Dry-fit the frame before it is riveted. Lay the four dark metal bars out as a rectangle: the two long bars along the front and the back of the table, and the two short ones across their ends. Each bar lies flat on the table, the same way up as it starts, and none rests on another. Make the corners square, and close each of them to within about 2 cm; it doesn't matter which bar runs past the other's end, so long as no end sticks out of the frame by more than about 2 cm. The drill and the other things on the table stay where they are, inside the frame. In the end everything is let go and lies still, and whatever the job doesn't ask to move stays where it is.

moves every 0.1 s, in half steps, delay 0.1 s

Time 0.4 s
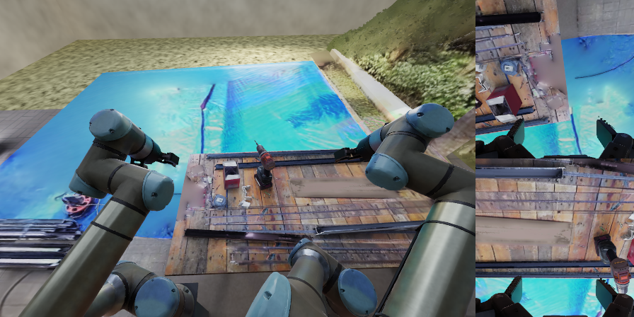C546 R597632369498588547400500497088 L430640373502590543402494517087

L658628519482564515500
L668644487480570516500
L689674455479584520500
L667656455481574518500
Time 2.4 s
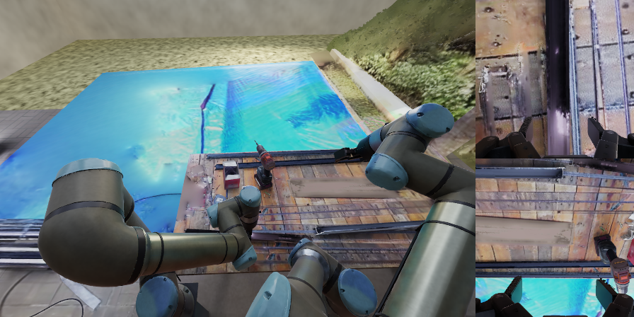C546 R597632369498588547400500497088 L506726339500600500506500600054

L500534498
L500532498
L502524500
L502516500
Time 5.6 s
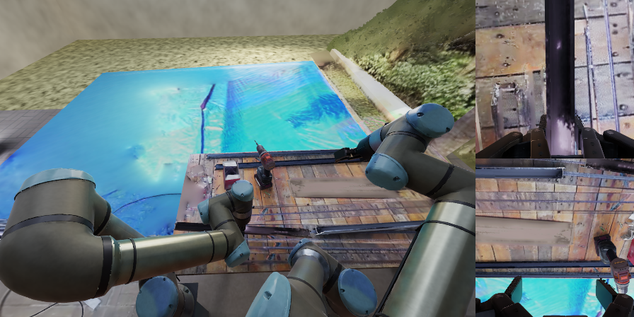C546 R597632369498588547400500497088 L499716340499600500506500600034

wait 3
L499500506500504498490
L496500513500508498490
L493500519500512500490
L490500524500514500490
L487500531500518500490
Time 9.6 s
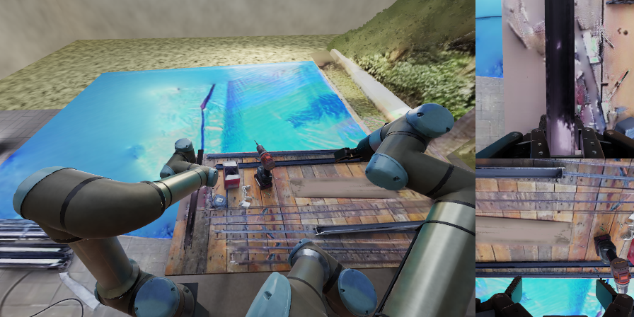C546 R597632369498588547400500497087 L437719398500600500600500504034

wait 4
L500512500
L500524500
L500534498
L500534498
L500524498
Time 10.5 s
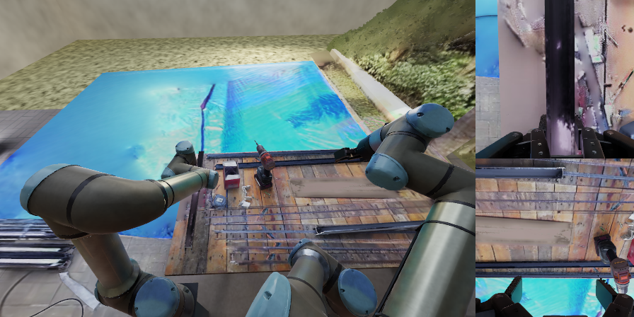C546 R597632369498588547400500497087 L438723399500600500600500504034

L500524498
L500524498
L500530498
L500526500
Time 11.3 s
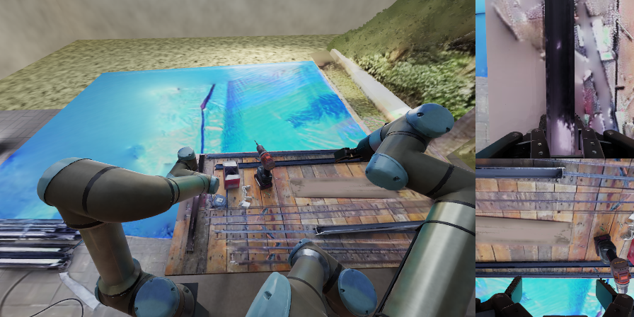C546 R597632369498588547400500497087 L438731398500600500600500504034

L500510498
L500506500
L500502500500500500514
L500500500500500500514
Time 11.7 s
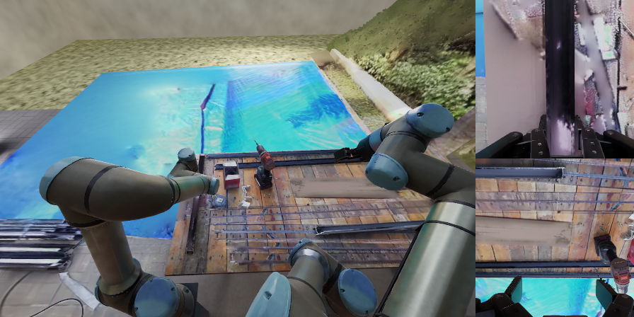C546 R597632369498588547400500497087 L438733398500600500600500504034

L500500500500500500514
L500500500500500500509
hold
hold
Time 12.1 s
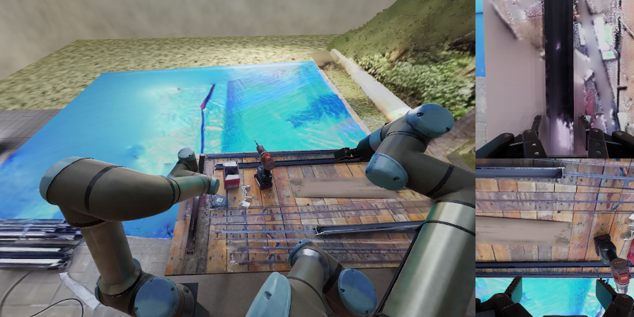C546 R597632369498588547400500497087 L438733398500600500600500504048

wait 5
L500488500
L500476500
L500472500
L500470500
L500470500
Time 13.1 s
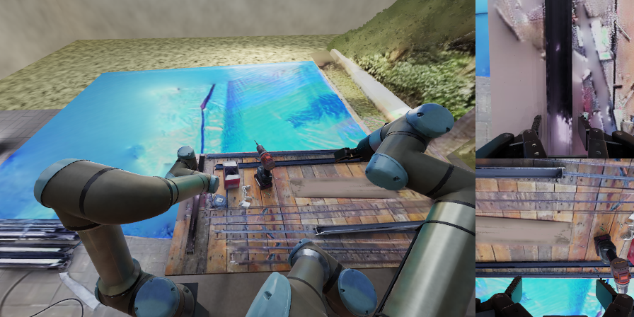C546 R597632369498588547400500497087 L437729398500600499600500504048

L500470502
L500484502
L500492502
hold
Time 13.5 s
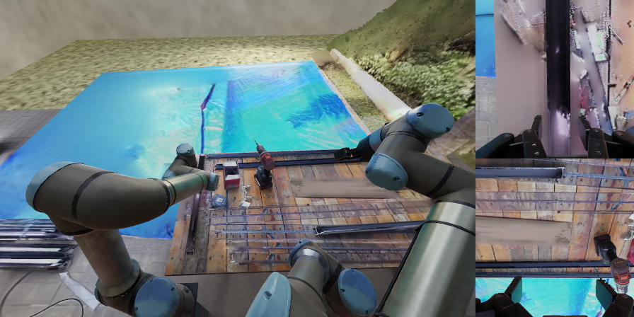C546 R597632369498588547400500497087 L437726398500600500600500504048

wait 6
L484482499500496500500
L440434492500486500500
L382370478500474500500
L342324454500464500500
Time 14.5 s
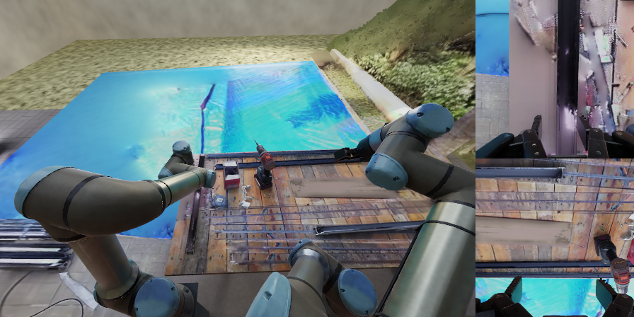C546 R597632369498588547400500497087 L431718397500600499600500509048

L335312427500462500500
L357334413500466500500
L405386429502476502500
L455448465500488502500
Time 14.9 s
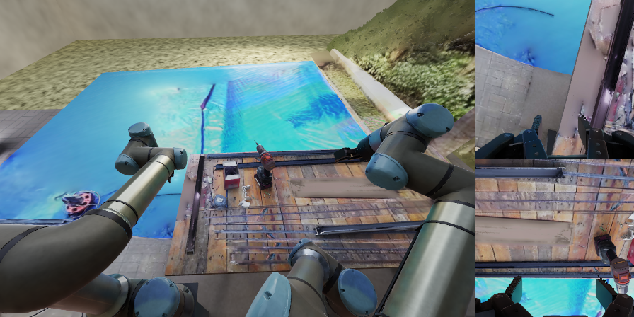C546 R597632369498588547400500497087 L404687385500600500595500530048

L488488492
hold
hold
hold
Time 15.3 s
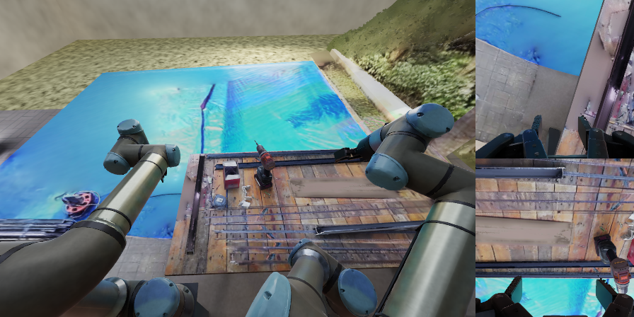C546 R597632369498588547400500497087 L401682382500600500594500534048

R503500504500498500500
R511502516497492496500
R524504534495482493500
R538508556490472490500
R548514575489464486500
R555526594487456484500
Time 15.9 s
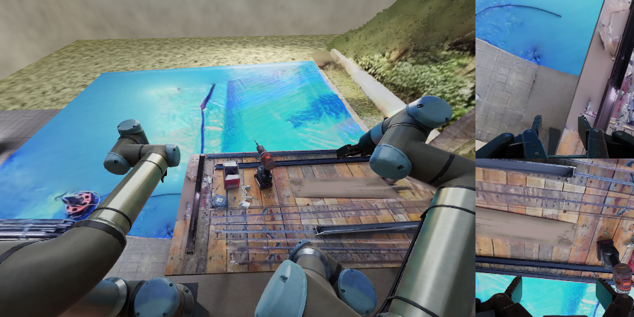C546 R601633376497590543401504484087 L401683382500600500594501534048

R558542612485448482500
R559560628483442483500
R555582643482438481500
R549602652482436481500
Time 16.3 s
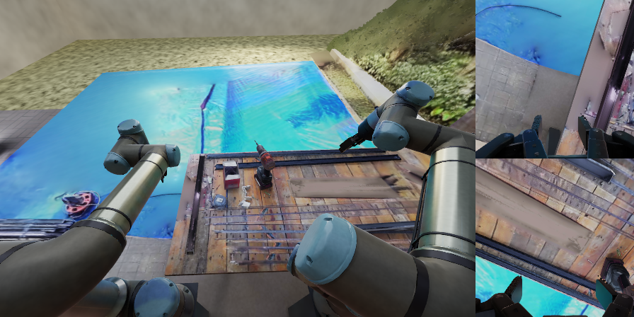C546 R612641397494594533413511452087 L401683382500600500594501534048

R538624658482432481500
R525644658483430483500
R515664654483430483500
R503676644481432485500
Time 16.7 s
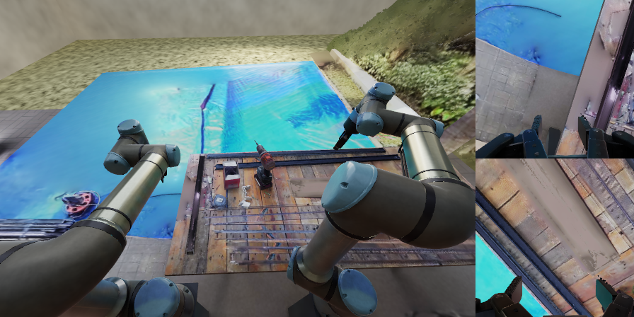C546 R619665425495598519442513419087 L401683382500600500594501534048

R490682630481434487500
R479682613484438491500
R474674594486444492500
R471658576488452492500
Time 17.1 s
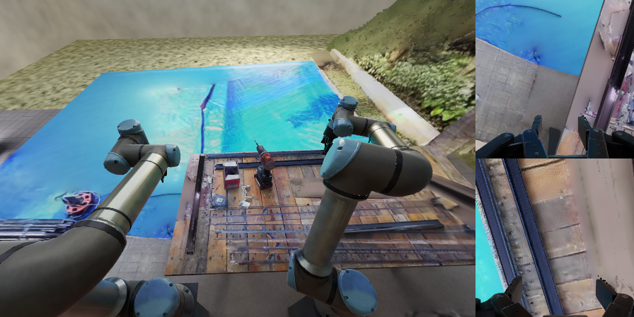C546 R617697448497600507481506402087 L401683382500600500594501534048

R473634557489460494500
R476602539493470495500
R486564523496482499500
R492528510498492498500
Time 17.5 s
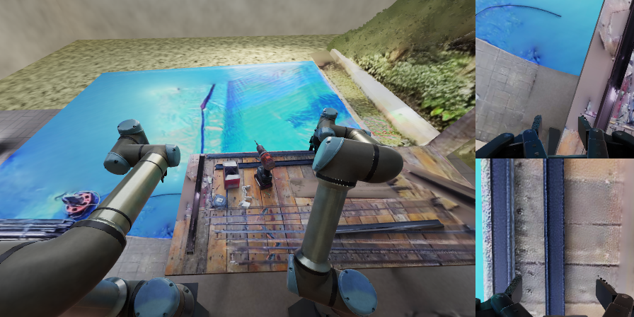C546 R612720458500600501504501400087 L401683382500600500594501534048

R499510504
hold
hold
hold
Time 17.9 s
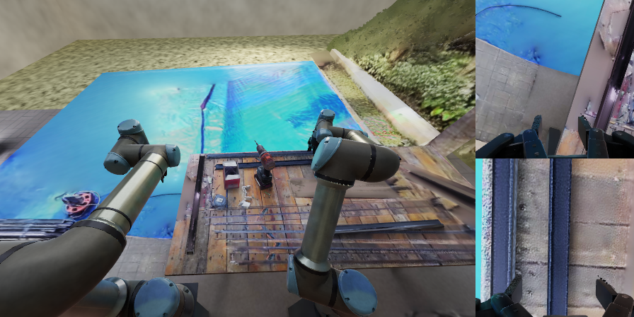C546 R612722459500600500506500400087 L401683382500600500594501534048

hold
R500514500500500500463
R498524498500500500463
R498534498500500500463
R497534496500500500478
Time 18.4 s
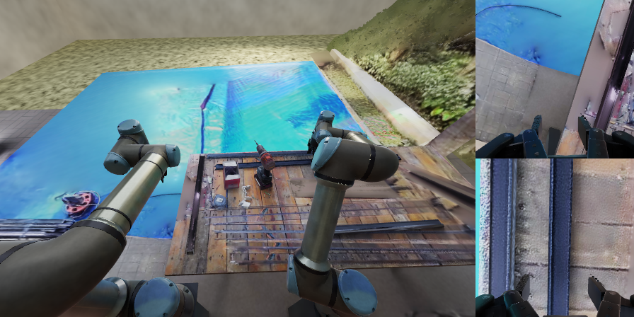C546 R612724459500600500507500400065 L401683382500600500594501534048

R500536498500500500493
R500534498
R500530498
R500522498
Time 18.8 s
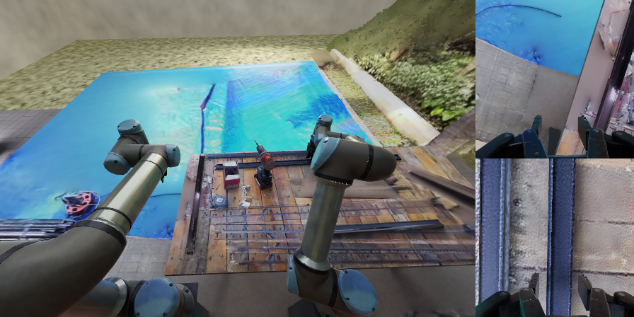C546 R612730459500600500507500400050 L401683382500600500594501534048

R500516498
R500512498
R500508498
R500504498500500500460
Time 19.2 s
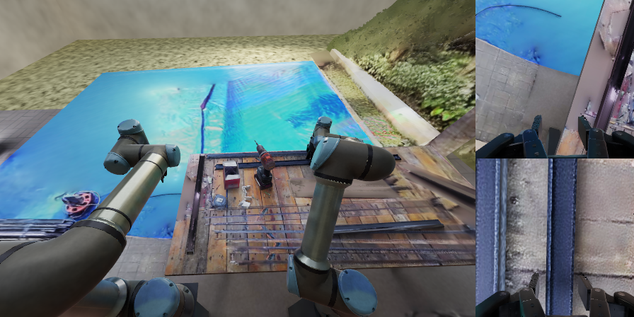C546 R612733459500600500507500400050 L401683382500600500594501534048

R500502498500500500460
R500500498500500500460
R500498500500500500465
R500496500500500500467
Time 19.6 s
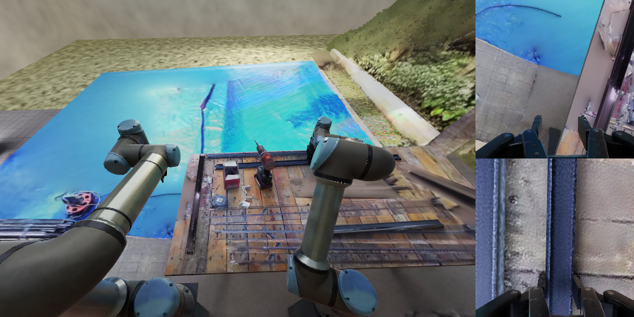C546 R612733459500600500507500400034 L401683382500600500594501534048

R500496500500500500467
R500494500500500500467
R500494500
R501484506
R500472512
R501464518
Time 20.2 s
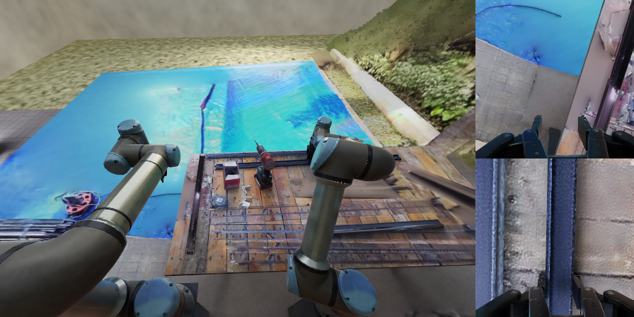C546 R612732459500600499507499400034 L401683382500600500594501534048

R499464516
R499462518
R499462516
R499460518
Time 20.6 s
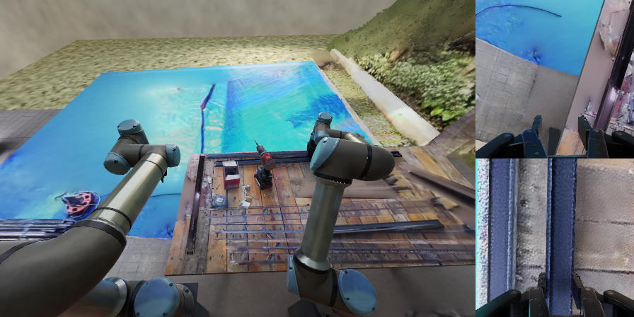C546 R611727461500600499507499400034 L401683382500600500594501534048

R500468514
R500478510
R501490504
R500492502
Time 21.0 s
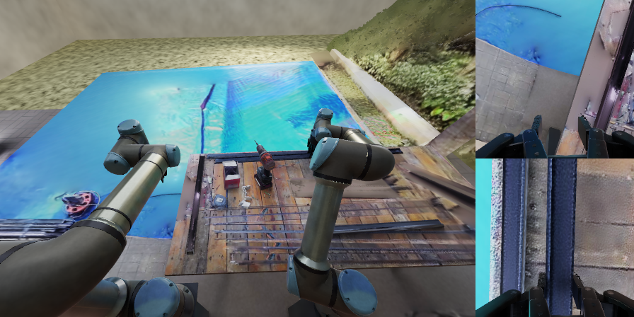C546 R611723463500600499507499400034 L401683382500600500594501534048

R500492502
R500494502
R500494502
R500494502
R500496502
hold
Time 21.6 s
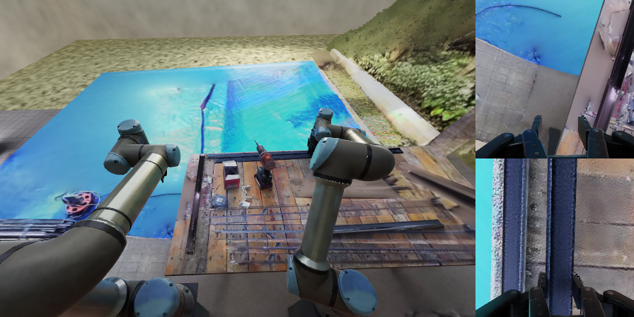C546 R612723464500600500507500400034 L401683382500600500594501534048

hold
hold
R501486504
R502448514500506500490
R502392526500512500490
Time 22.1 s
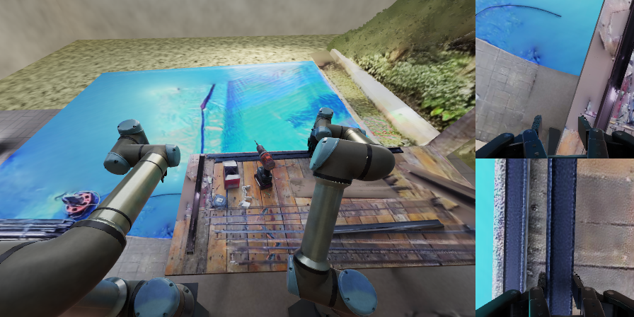C546 R612720464500600500506500400034 L401683382500600500594501534048

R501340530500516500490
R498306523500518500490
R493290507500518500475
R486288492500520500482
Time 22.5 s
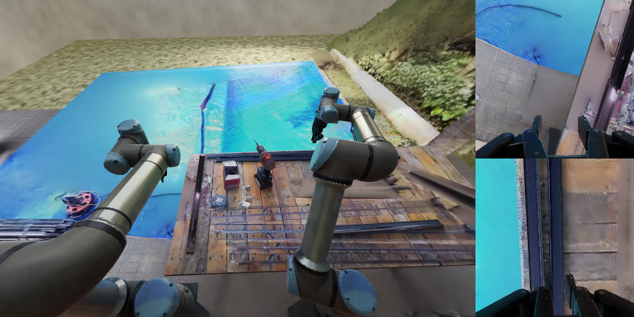C546 R612691469500600500496500400015 L401683382500600500594501534048

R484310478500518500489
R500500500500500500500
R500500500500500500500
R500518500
